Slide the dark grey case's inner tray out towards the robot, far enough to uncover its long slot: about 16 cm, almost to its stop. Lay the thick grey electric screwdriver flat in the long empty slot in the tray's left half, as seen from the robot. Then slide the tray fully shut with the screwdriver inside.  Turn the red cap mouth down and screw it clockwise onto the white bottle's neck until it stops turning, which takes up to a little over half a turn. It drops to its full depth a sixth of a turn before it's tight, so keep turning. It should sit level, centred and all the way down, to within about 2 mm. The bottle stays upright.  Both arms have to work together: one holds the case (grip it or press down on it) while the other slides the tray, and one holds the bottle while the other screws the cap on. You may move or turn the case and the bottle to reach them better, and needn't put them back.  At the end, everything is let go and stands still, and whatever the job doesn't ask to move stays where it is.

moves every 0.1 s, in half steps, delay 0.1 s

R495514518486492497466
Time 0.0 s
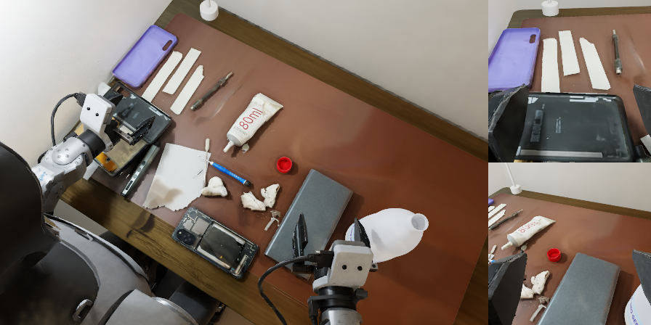C571 R532643272505529596599507493080e495646207 L446670333554532578582499443080e400660257

R489528534471486493466
R487538545461482492480
R485542546457482493500
R482544546457482493500
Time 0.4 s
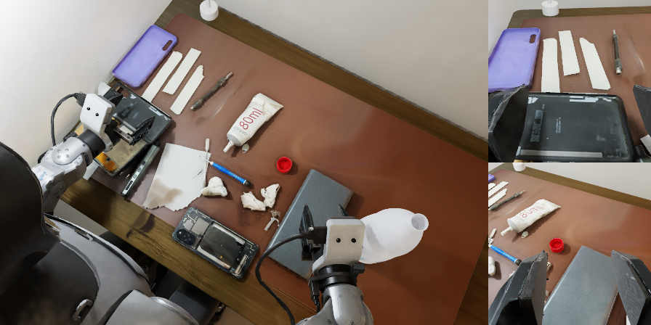C571 R530647278498544590600502502048e501642209 L446670333554532578582499443080e400660257

R486548543457482493500
R486548541457484493500
R489546541457484493500
R488548539457484493500
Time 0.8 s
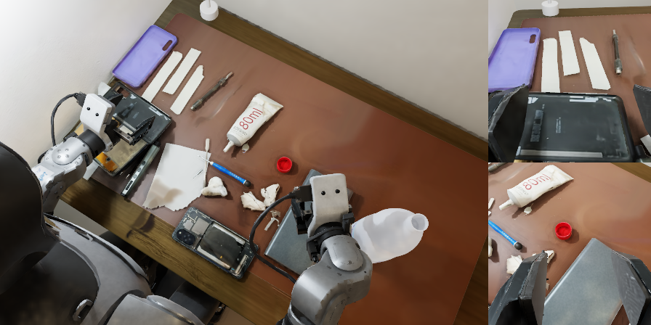C571 R527653287490565575599498515048e512636217 L446670333554532578582499443080e400660257

R490550538457484493500
R490556538454484492500
R492556539456486491500
R497544521468492492500
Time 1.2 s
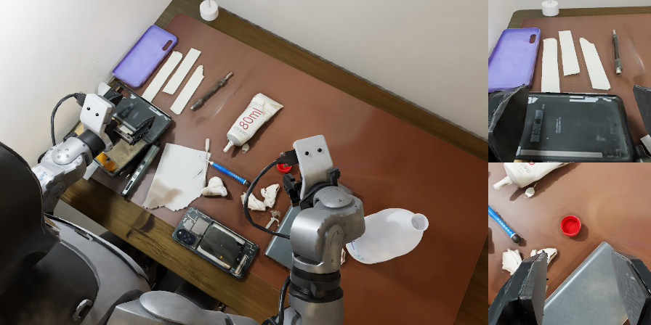C571 R524660296486582556596498527048e518630230 L446670333554532578582499443080e400660257

R501544512481496496500
R501538512491498497500
R501526523
R505518521499498496500
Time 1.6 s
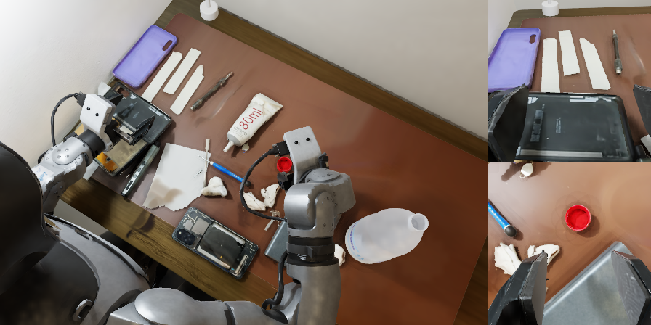C571 R522669298484589543595502531048e519629238 L446670333554532578582499443080e400660257

R507510522
R506506520501500494500
R505504518
R505502518502500496500
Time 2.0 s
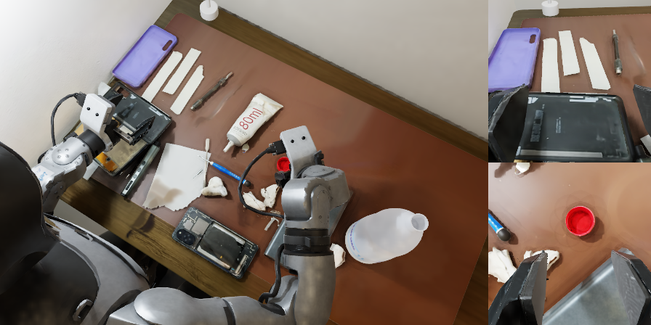C571 R522674299484590541595502531048e518631240 L446670333554532578582499443080e400660257

R506502520
R506502520502498496500
R506496516
R507490514
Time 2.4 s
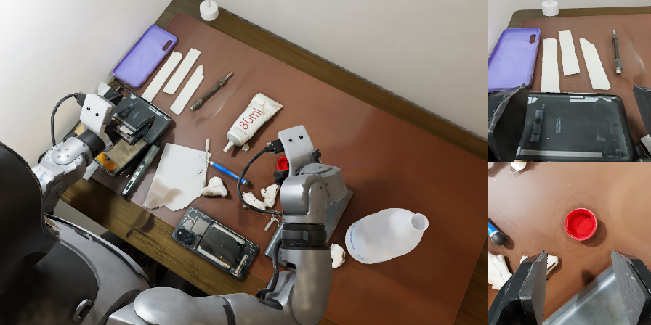C571 R522676301484591539595503532048e517631242 L446670333554532578582499443080e400660257

R505486514
R506486513
R505486514
R505486514505500497500
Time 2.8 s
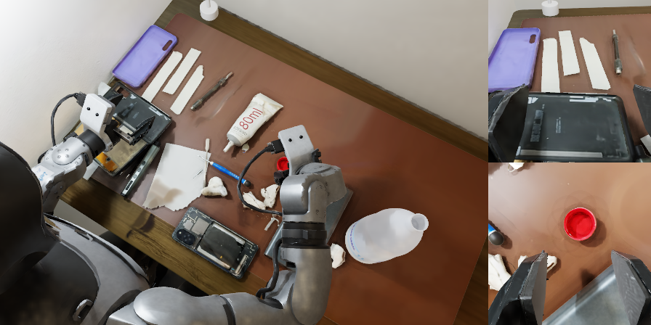C571 R522677301485591539595502532048e517631242 L446670333554532578582499443080e400660257

R504488509
R503492505
R502496503
R501498502
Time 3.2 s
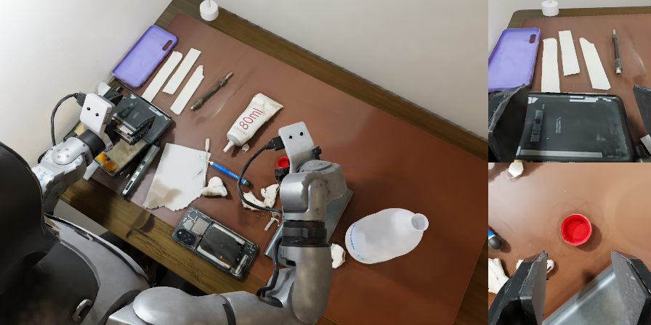C571 R522675302486590541595501532048e517631243 L446670333554532578582499443080e400660257

hold
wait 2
R495516511
R493530519
R495538521
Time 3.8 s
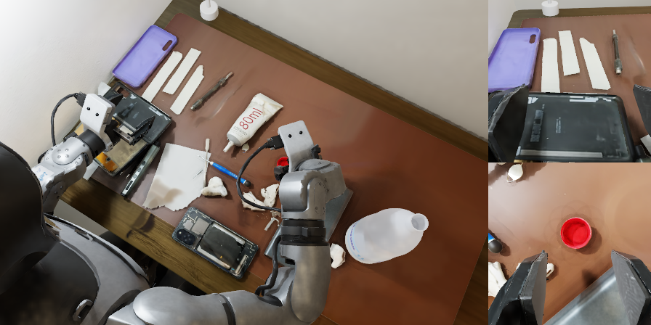C571 R522676303485590541595501532048e516632244 L446670333554532578582499443080e400660257

R496534515
R496526512
R498520508
R500518507
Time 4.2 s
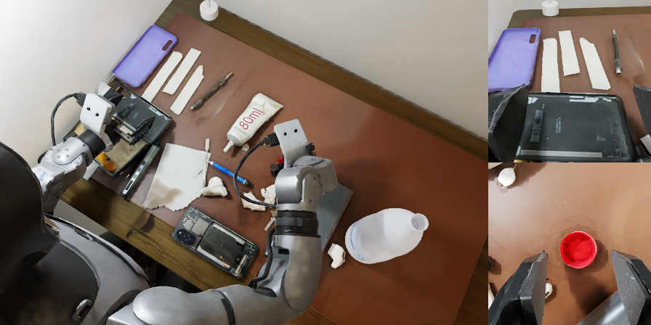C571 R521682306486590541595501531048e514634247 L446670333554532578582499443080e400660257

R497518507
R496518508
R496518508
R497514507
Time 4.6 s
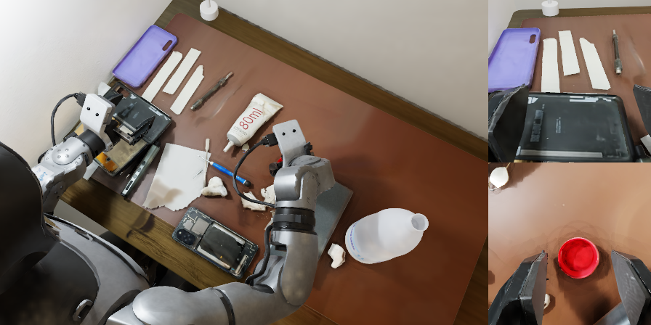C571 R520685307486590541595501531048e513635248 L446670333554532578582499443080e400660257

R499508503
R498504501
hold
hold
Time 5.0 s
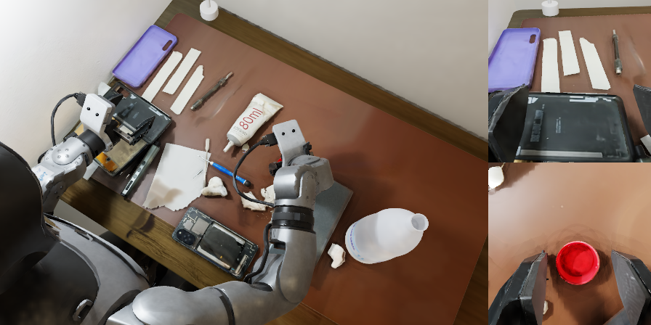C571 R520686308486590541595501531048e513636249 L446670333554532578582499443080e400660257

hold
hold
hold
hold
hold
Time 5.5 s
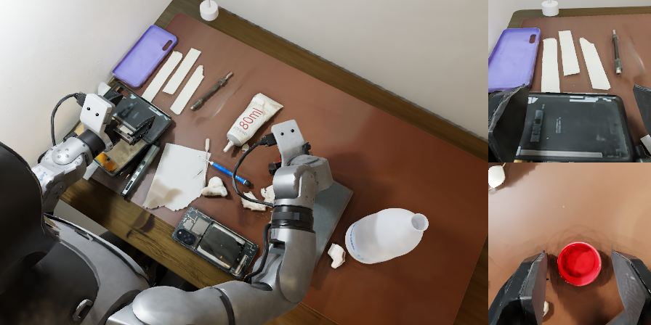C571 R520686308486590541595500532048e513636249 L446670333554532578582499443080e400660257

R500500500500500500460 L500500500500500500472
R500500500500500500460 L500500500500500500472
R500500500500500500468 L500500500500500500485
R500500500500500500473
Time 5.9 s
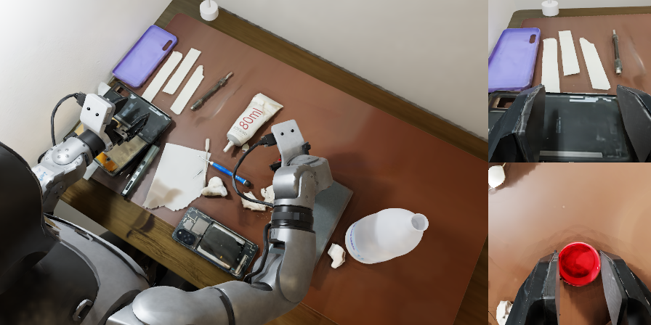C571 R520686308486590541595500532029e513636249 L446670333554532578582499443054e400660257

R500500500500500500473
R500500500500500500473
hold
R503472493 L512492492492508491500
R505442487 L525482483482518483500
R502450489 L520484487483514485500
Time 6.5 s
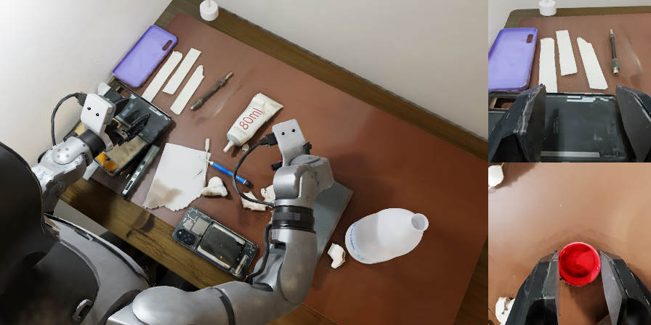C571 R521684307488590541595499532029e513635248 L447669333557533576581496441053e400660258

R492448491512500499490 L520484487482516483500
R487442492523500494490 L525484483478520481500
R484440494534498489490 L532476479473524475500
R481450501540498485490 L531476474472524476500
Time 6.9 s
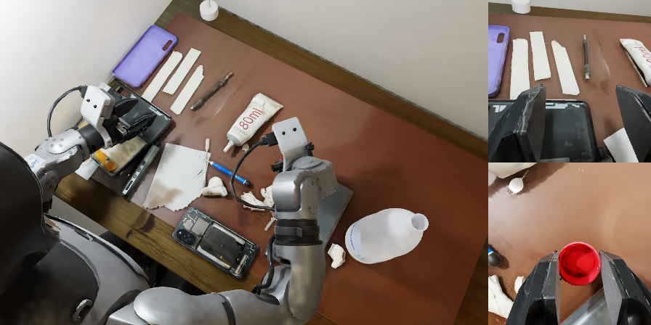C571 R520674305489587548594494533029e515634242 L452666330568534565573480434053e402660262

R482456505545498484490 L531476474472524476500
R484454508547498483490 L533476473470526474500
R486452507547498483490 L533478473470526474500
R487454506545498481490 L533480473469526475500
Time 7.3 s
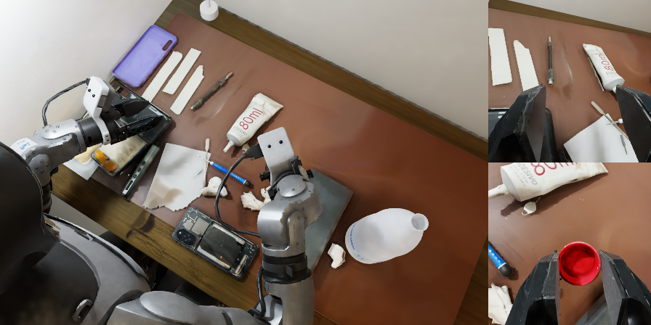C571 R516669305494574567593479531029e512640233 L458661327581532549558460429053e405661268

R486456505545498481490 L534480472469526475500
R486456505545498481490 L534478472470526474500
R484454501547496483490 L534478472470526474500e508494530
R481454501547494483490 L533476473470526474500e506494530
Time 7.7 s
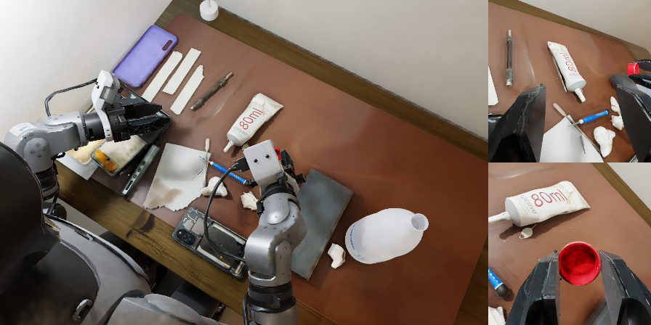C571 R513662306500554584590463524029e507645224 L464657323591526532541441431053e410661274

R478454500546494486490 L534472472469528472500
R477454501545492489490 L534470472469528472500
R476454500546490493490 L534472472469528472500
R476458497545490496490 L534470472472528473500
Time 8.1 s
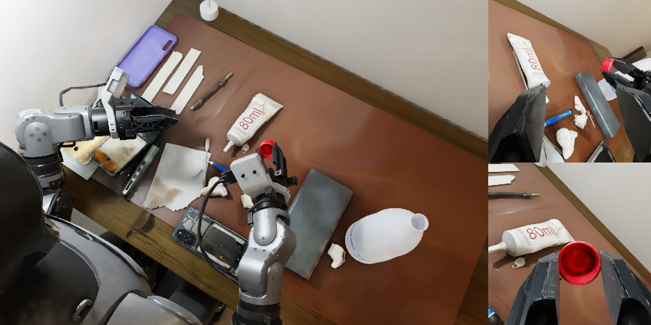C571 R509655306499529596586451516029e501647217 L470653319598515514521425438053e412660279

R472458495543488500490 L533470473472528473500e503492522
R471458493542486501490 L533468473472528473500e498492523
R470460491541484506490 L534464472471528471500
R470462491540482509490 L537460473472528469500
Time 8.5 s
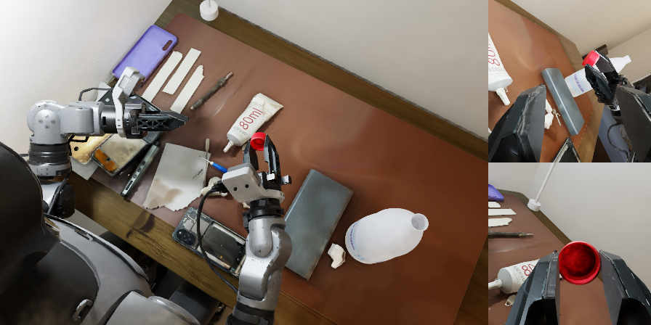C571 R505647307492503600584447508029e496649216 L475649315600502498501414450053e414658282

R469462490538480513490 L535462474473528470500
R467460491538478513490 L535464474473528470500
R467462491537478516490 L534462475473528470500e503490522
R467462491537476516490 L531464474473528470500e501488523
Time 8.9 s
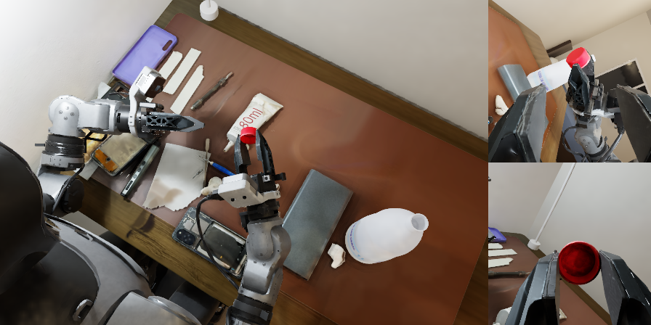C571 R500640306481478596586450505029e494652219 L481644311598485484481408466053e417657285

R468464488536476517490 L531460474473528470500
R468464488536476517490 L534458475472526469500
R479480490522484512490 L520470487481516479500
R490494492509492506490 L508484494491508490500
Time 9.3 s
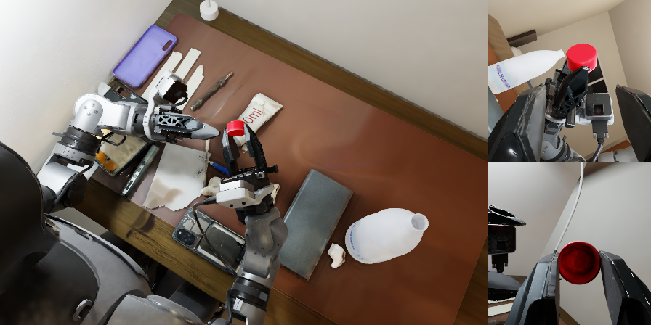C571 R495632306472456585589455507029e493654224 L487639306591467474463409484053e419655288

R496502493 L502490499
R495502496 L501488502
R495502496 L501488502
R495502496 L501488502
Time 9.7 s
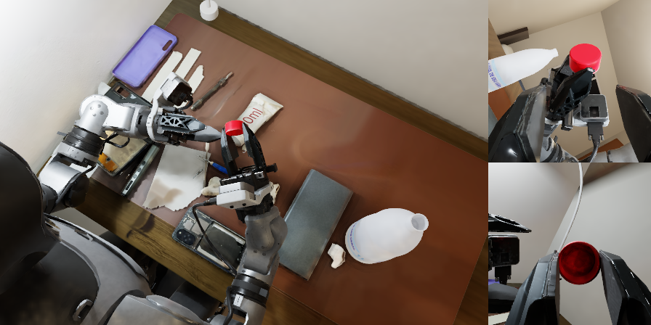C571 R495632305471454584589456507029e493654226 L487639306590465473461409488053e420655288

R497504495 L498492501
R498504497 L498492501
L498494501
hold
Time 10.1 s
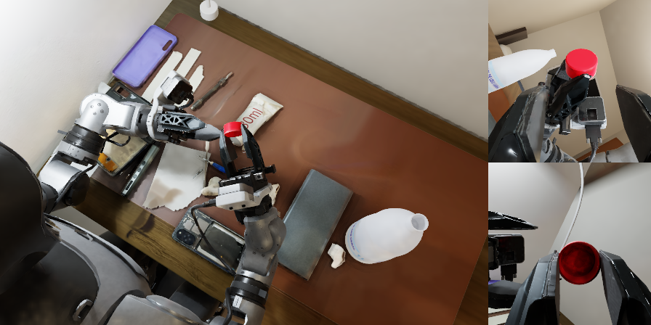C571 R494632305471454584590457508029e493654225 L487638306589464473460409487053e420655289

hold
hold
L517490496
L530484494
L535484495
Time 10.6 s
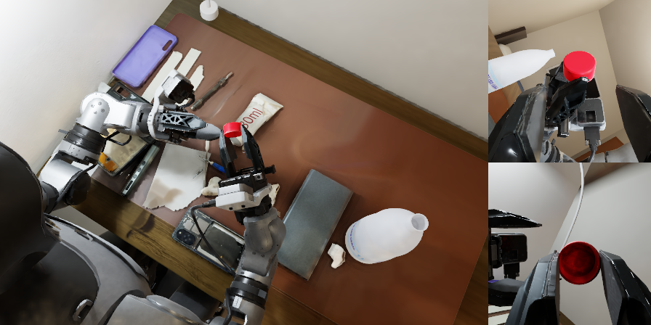C571 R494632305471454584590457508029e493654225 L489637305589464472459410488053e421654289

L529488497
L523492499
L519494499e502498503
L516494499e499498506
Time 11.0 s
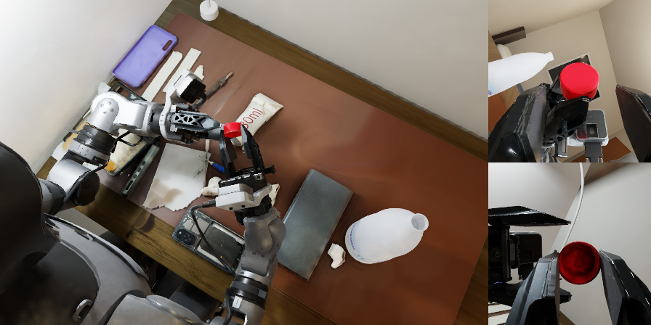C571 R494632305471454584590457508029e493654225 L494634305589464472459410488053e425653289

L518494495
L519492492
L518494495
L514496495
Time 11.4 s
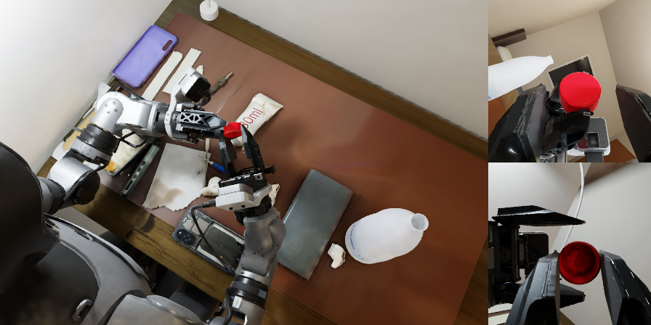C571 R494632305471454584590457508029e493654225 L496633304589464473459410487053e425653290

L508500497
L505500497
L503502498
L503500498
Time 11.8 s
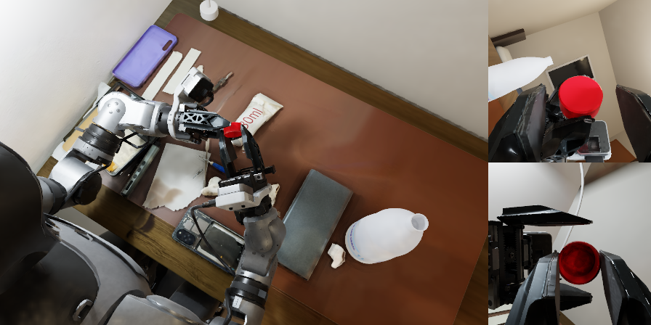C571 R494632305471454584590457508029e493654225 L497633304589464473459410488053e426653290

hold
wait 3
L502500499500500500460
L502500499500500500460
L500500500500500500462
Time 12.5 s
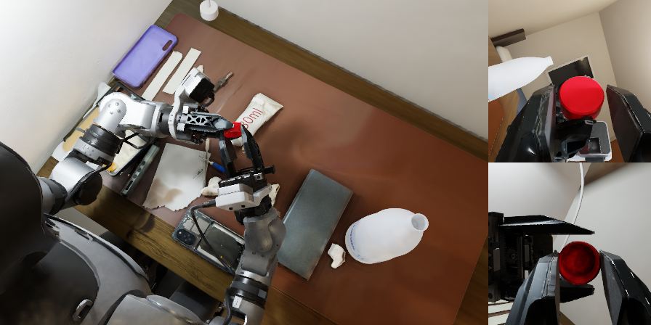C571 R494632305471454584590457508029e493654225 L498633304589464473459409488034e426653289

L500500500500500500472
L500500500500500500472
L500500500500500500472
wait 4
R500500500500500500540
R500500500500500500540
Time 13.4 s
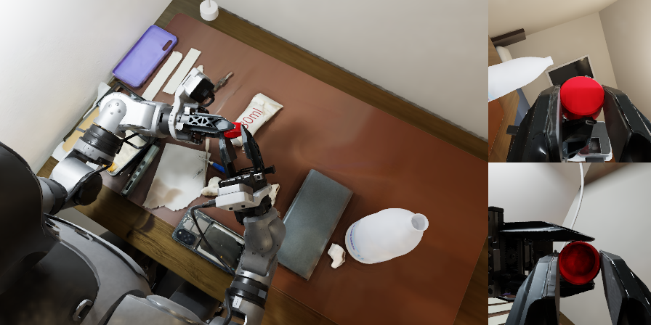C571 R494632305471454584590457508032e493654225 L498633304589464473459409488029e426653289

R500500500500500500540
R500500500500500500526
R500500500500500500511
hold
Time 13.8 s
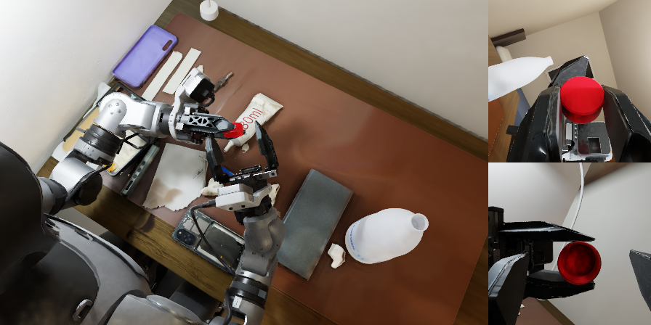C571 R494632305471454584590457508078e493654225 L498633304589464473459409488029e426653289

hold
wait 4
R510512476498502501500
R522524451498504504500
R532530433499506503500
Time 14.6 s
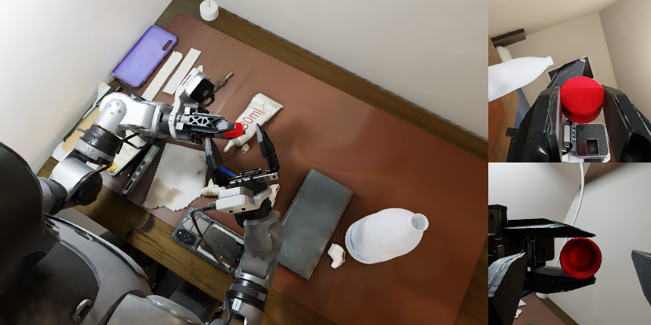C571 R495634302471455584590458508079e492654223 L498633304589464473459409488029e427652290

R545518434497516509500 L499496510511496505490
R553508435491526516500 L500490522521492510490
R540498456492520513500 L501490519518492509490
R543492464492522513500 L501490512522488512490
